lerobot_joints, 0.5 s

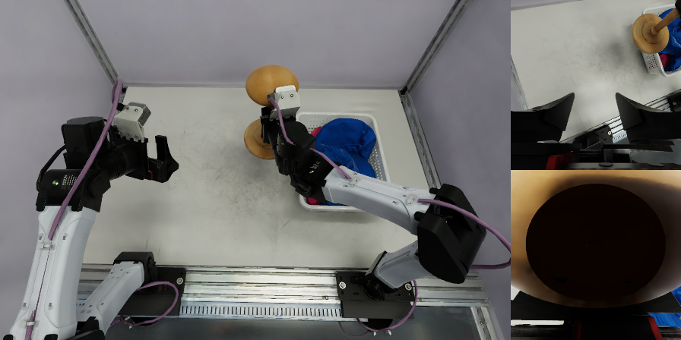R joints 50 89 59 27 37 1, 375 -14 284, 97 23 -4, 23 -97 1, 22. L joints 1 49 61 -50 22 5, 240 252 266, 74 -35 -58, -32 -94 15, 88. Camera -116 13 846, 50 1 -87, 2 -100 0
{"right_j1.pos": 50.2, "right_j2.pos": 88.5, "right_j3.pos": 59.4, "right_j4.pos": 26.7, "right_j5.pos": 36.8, "right_j6.pos": 0.6, "right_grip.pos": 26, "left_j1.pos": 1.0, "left_j2.pos": 49.4, "left_j3.pos": 60.7, "left_j4.pos": -49.8, "left_j5.pos": 21.9, "left_j6.pos": 5.1, "left_grip.pos": 100}

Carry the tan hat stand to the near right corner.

{"right_j1.pos": 46.8, "right_j2.pos": 77.0, "right_j3.pos": 54.5, "right_j4.pos": 18.7, "right_j5.pos": 46.9, "right_j6.pos": 1.8, "right_grip.pos": 0, "left_j1.pos": 1.0, "left_j2.pos": 49.4, "left_j3.pos": 60.7, "left_j4.pos": -49.8, "left_j5.pos": 21.9, "left_j6.pos": 5.1, "left_grip.pos": 100}
